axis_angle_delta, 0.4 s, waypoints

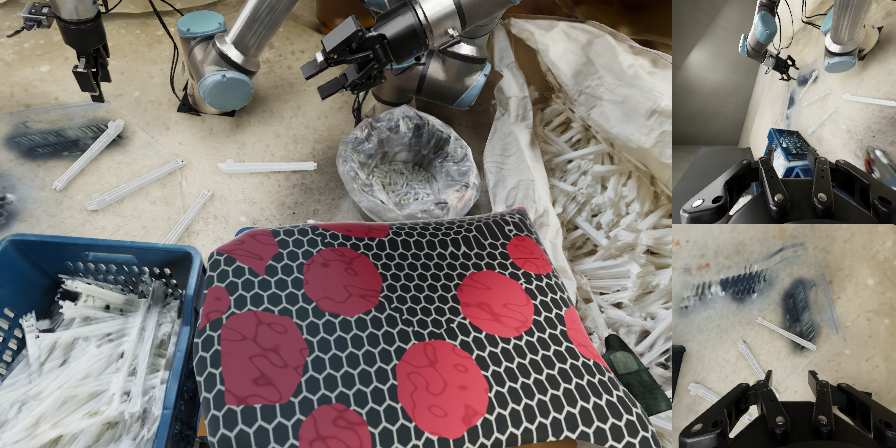R 238 -389 199, 4 -11 -99, -98 -17 -2, 60. L 389 84 405, 30 -83 -48, -36 36 -86, 56. Camera 924 147 842, -55 -1 -84, -11 99 6

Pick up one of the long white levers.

right position: -3.8 -2.7 -6.1; rotation: -0.12 -0.05 0.99 28.1; gripper: 5.2
left position: -0.3 -3.0 -0.4; rotation: -0.94 0.33 0.10 10.1; gripper: 5.3
